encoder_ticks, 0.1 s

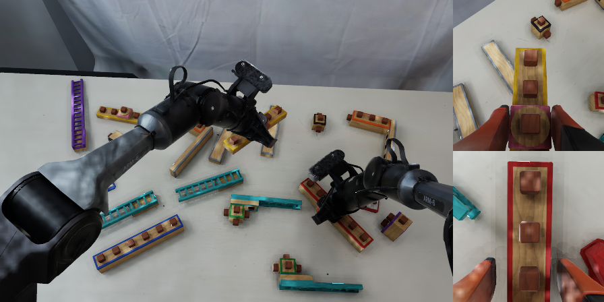R joints 7 107 -51 20 29 -49, 342 -225 34, 21 17 -96, 62 -78 0, 44. L joints -26 122 -103 -16 37 20, 452 -52 181, 46 -47 -75, -72 -70 0, 30. Camera -7 -9 758, 55 3 -83, 5 -100 0
2128,3266,1463,2275,2373,1494,44,1749,3441,881,1870,2463,2280,30

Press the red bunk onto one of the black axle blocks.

2131,3290,1466,2287,2352,1474,46,1749,3441,881,1870,2463,2280,0
